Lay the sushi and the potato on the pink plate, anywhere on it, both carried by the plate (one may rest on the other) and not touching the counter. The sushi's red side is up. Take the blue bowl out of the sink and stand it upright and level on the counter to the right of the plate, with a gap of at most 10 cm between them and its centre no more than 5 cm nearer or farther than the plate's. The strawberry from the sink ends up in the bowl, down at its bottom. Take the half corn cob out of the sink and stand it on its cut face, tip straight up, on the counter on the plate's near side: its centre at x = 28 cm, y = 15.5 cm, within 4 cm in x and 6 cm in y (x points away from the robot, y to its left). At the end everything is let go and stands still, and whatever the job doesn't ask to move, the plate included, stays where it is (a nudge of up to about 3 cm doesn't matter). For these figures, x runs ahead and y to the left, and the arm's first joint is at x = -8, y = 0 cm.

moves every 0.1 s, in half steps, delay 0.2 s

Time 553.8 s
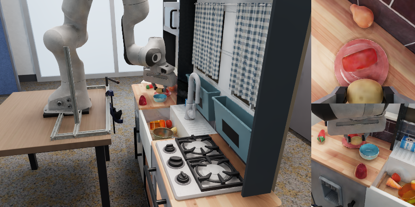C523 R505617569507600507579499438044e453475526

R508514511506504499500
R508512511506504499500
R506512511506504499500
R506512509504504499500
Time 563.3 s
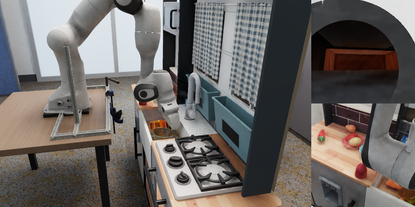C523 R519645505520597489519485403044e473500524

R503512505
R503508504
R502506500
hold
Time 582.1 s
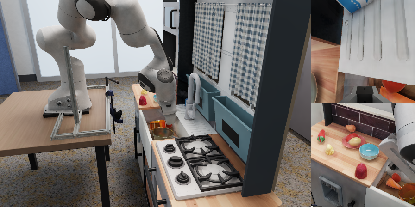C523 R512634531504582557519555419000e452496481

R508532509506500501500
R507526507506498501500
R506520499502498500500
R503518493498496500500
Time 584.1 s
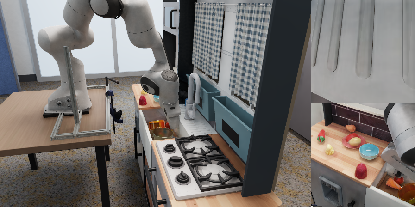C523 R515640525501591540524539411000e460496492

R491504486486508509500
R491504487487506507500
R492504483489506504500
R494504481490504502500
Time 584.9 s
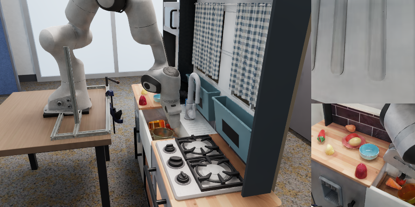C523 R515640520499596528522527406000e462493501

R496502482492504502500
R498500482492504502500
R497498486494504501500
R496496489
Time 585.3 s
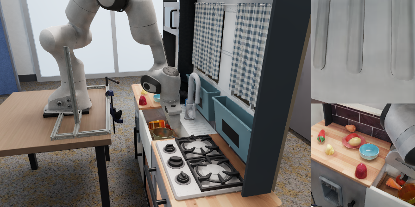C523 R515641517500597525522524406000e463492502

R494488491
R492484491
R488472492
R482462493
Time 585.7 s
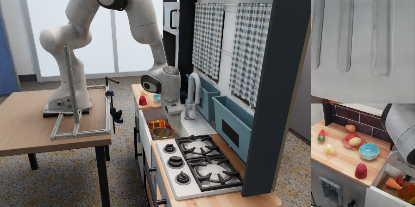C523 R516640515501597523523522405000e462491503

R477454497504504497500
R474448501507506493500
R473446506511506482500
R471450508512506471500
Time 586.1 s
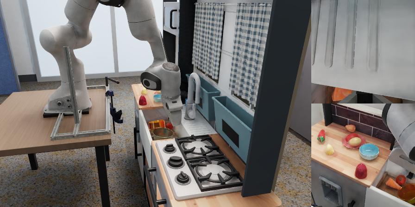C523 R516635514503597522523521405000e460488503

R471466506510504478500
R472484502508504488500
R480494502505502495500
R487498507
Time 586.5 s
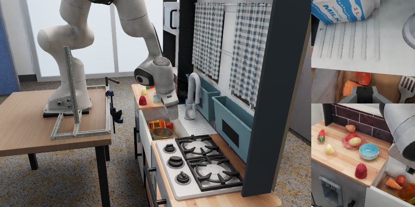C523 R515629515514596526524522405000e453485496

R492500510
R491500508
R493502504
R494502501
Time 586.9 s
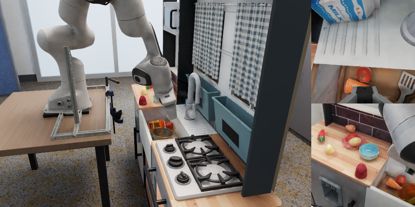C523 R514628515516595527524523406000e451485493

R496502499
hold
hold
R502502502
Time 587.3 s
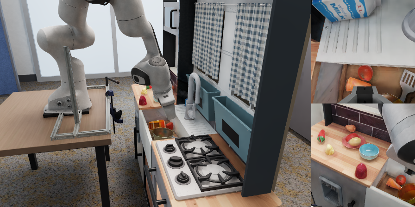C523 R512628515516595528524524406000e451485493

R502502502
R502504502
R502504502
R502504502
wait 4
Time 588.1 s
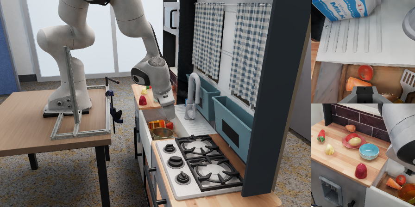C523 R512628515517595528523524406000e451485492

hold
R504502511509500504524
R505504524518498509524
R503506536525498513518
R504506538529498514500
R504506538532498516500
R504508538534498516500
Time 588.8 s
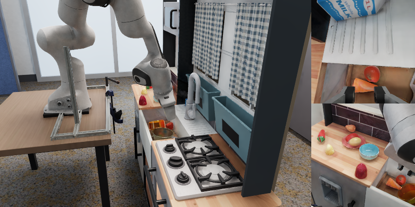C523 R512629519513593534524531408024e451487491

R504510538534498516500
R504512538534498516500
R503524534529498514500
R504534532525498511500
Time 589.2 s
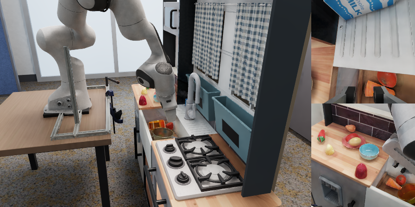C523 R512630525506588547522545413023e451490486

R504538522518498507500
R502540512513498505500
R501534504509498504500
R499530496505498503500
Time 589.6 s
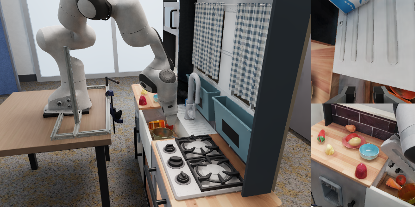C523 R513634530503583556520554418023e452496482

R499522494
R499518494
R500514490496496503500
R499512486490498502500
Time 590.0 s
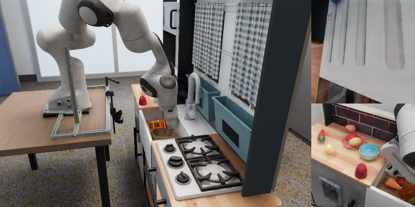C523 R513637531502581558519557420023e454500480

R500512482486498501500
R500512482484498499500
R500510482482498500500
R500508480480498500500
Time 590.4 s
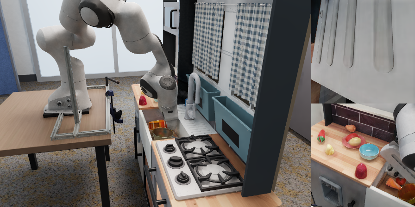C523 R514639530503583556519555418023e455501481

R500504478480498502500
R499500476478498502500
R498496472478498504500
R498494470479500506500
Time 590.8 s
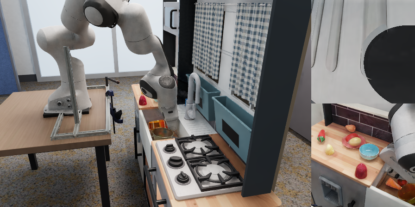C523 R514642529504586550521549415023e458501484

R498492468477500507500
R497492466477500507500
R498490468477500507500
R496488468477500509500
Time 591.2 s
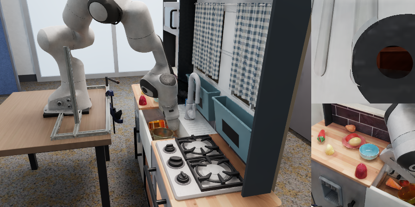C523 R514643527504589545521543412023e460500488

R494486469477502509500
R494484469479502508500
R494486469481500506500
R495486466482500504500
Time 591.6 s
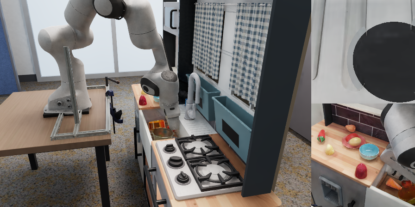C523 R515643524502593536521535409023e462497495

R495486466484500503500
R495486466486500503500
R494484471488500502500
R495480476491500504500
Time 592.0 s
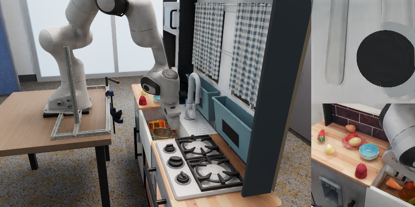C523 R515643521501595531522530407023e463495499

R494472481493502504500
R494466483495502503500
R489452484495502503500
R485442485495502505500
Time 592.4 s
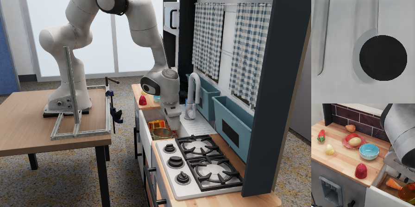C523 R515642519501596529523528407023e463495500

R480434482487504498500
R481430477480504492500
R481434467470506484500
R482442461463508477500
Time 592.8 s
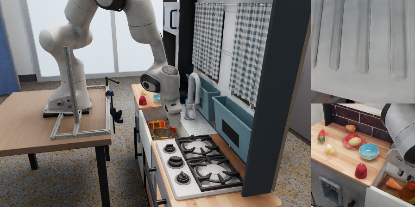C523 R516639518502596527523526406023e461492501

R481454467465506481500
R483462475472506483500
R488466480479506486500
R490468480481506488500
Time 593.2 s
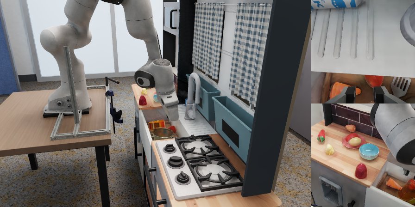C523 R515633512515598511523507403023e460486507

R492470479483506489500
R491472486489506494500
R490474492493506497500
R491476496498506498500
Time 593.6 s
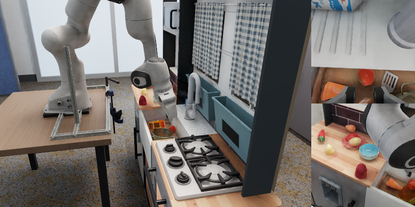C523 R515631510521598502523497403023e461486511

R491476496498506498500
R491478498
R491478498
R492480500
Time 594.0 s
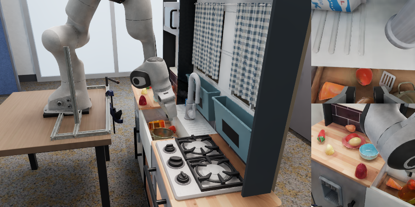C523 R515631509523597500523494403023e461486513

R494484501
R496492501
hold
hold
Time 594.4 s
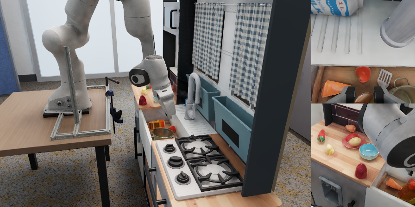C523 R514628509523597498520493402023e460484514

R502506500
R502506500
R502506502
R502506502
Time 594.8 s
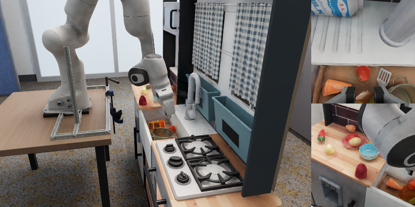C523 R514627509524597498520493402023e459483515

R502506500
R502506500
R504504499
R504504499
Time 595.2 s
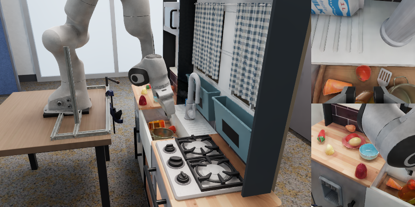C523 R514628509523597498520493402023e459483515

R506508499500500502537
R508512498500500502537
R510518498500500502522
R512524498
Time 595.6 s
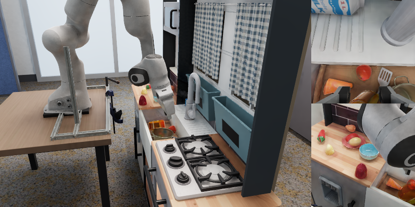C523 R514628509522597498520494402048e459483515

R514534499496498503500
R516542499
R520556500493498504500
R522562500493500506500
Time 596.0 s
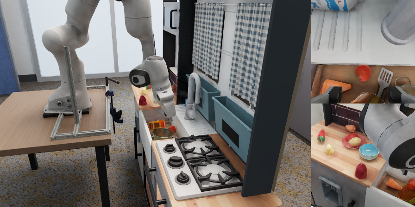C523 R514630508521598498520494402059e461485515

R520554500495500503500
R520550500495500503500
R518544496
R515540495494502501500
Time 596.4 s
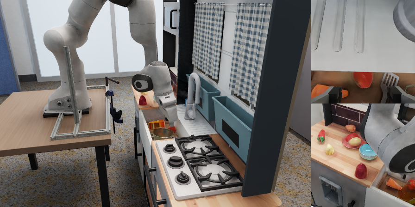C523 R516637508518598496522492403059e466491517

R514536497
R512532498
R512528500496504501500
R512526498
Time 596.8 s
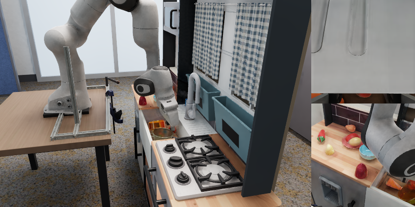C523 R517642508517598495523491403059e469495519

R512526500496502501500
R510522500
R508516500
R508510500
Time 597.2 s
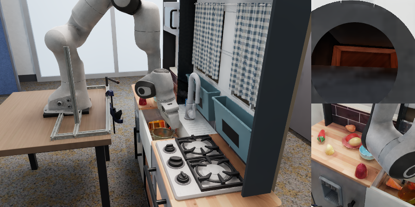C523 R517645508516598494523490403059e471498520

R508506498
R506504499
R504504501
R502504502
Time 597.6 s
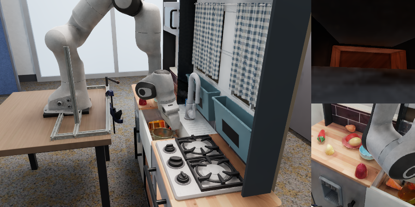C523 R518647508516598493523490403059e472499520

hold
hold
hold
hold
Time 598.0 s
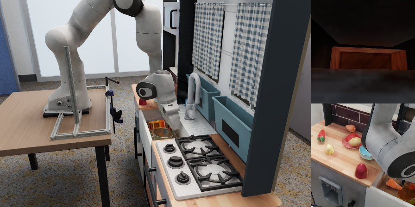C523 R518647508516598493521489403059e473500521

hold
hold
hold
R500500500500500500495
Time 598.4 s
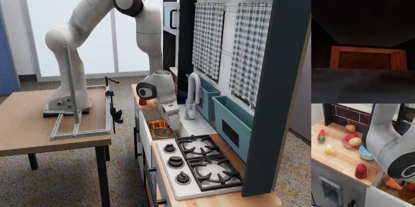C523 R518647508516598493522489403059e473500521

R500500500500502500495
R500500500500502500495
R500500500500500500495
R500500500500500500495
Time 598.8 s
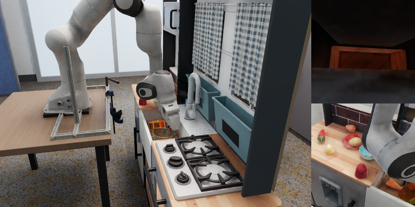C523 R518647508516598493522489403052e473500521

R500500500500500500495
R500500500500500500495
R500500500500500500495
R500500500500500500495
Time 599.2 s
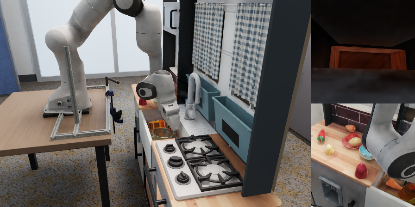C523 R518647508516598492522489403041e473500521

R500500500500500500495
R500500500500500500495
R500500500500500500495
R500500500500500500495
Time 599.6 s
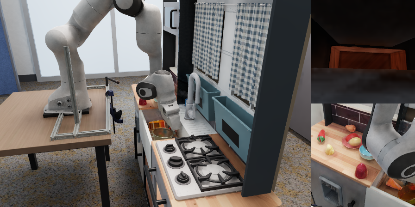C523 R518647508516598492522489403037e473500521

R500500500500500500495
R498488500500500500508
R498478500
R494458499
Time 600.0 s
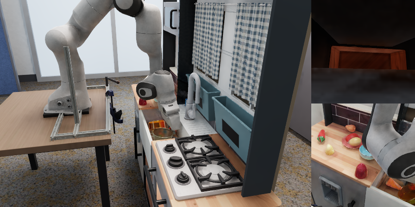C523 R518647508516598492522489403036e473500521

R492440500
R487410505
R482388510502500502500
R474374544505502503500
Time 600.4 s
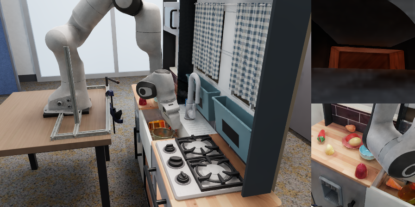C523 R518645507516598492522489403036e471497522

R466368574507502503500
R458376604509502504500
R452384624509504504500
R451402620509506502500
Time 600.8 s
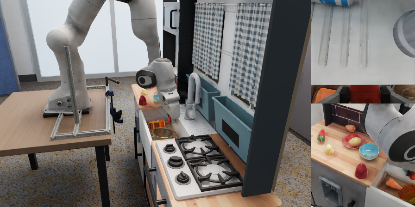C523 R518632512515599493522490403036e464486527

R451416608509506502500
R449432588507506505500
R449442578507508505500
R452448573507508505500
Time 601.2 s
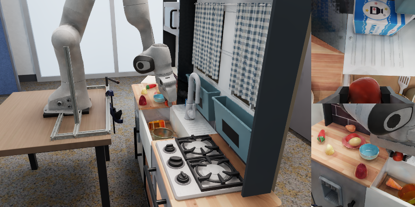C523 R515620528515599497523493403036e454476537

R453454571507508505500
R458462554505508505500
R460472545505508503500
R465478538505508503500
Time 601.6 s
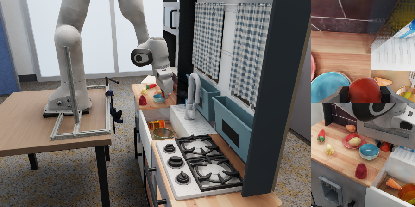C523 R511614542514599499522496403036e445471543

R466484533505506503500
R467486529503506504500
R470486524503506504500
R472486522503506504500
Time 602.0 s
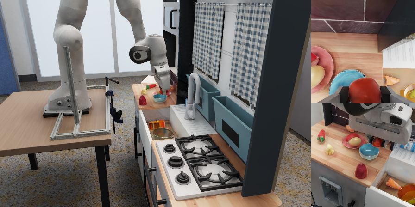C523 R509612548513599500521498402036e442470545

R473486518503506504500
R473486516503506504500
R473486516503504504500
R474488513503504504500
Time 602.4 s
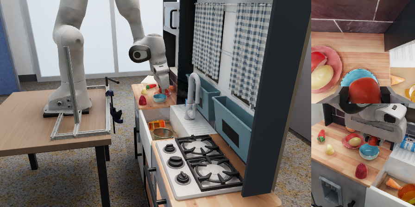C523 R508612552513599501521498402036e441469547

R475488507503504504500
R476488503503506504500
R478488500503506504500
R478488500503504504500
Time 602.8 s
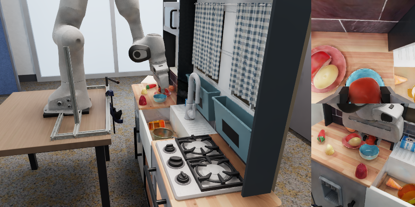C523 R507612554513599501521498402036e441469548

R478488500
R480488500
R486490501
R492492502
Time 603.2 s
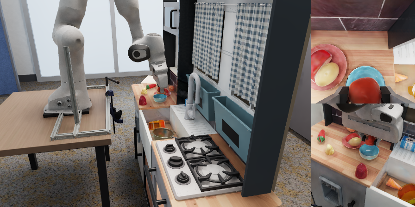C523 R506611554512599502519499402036e440469547

hold
hold
R502504500
R504506499
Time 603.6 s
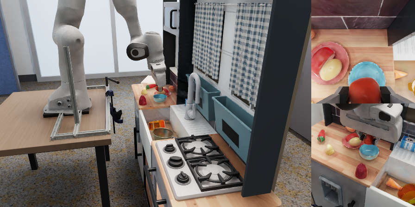C523 R504610554511599502519500402036e438467546

R504506497
R504506499
R504506499
R504506499
R504506499
R504504497
R505516497
R507524496
R510530498
R512530498
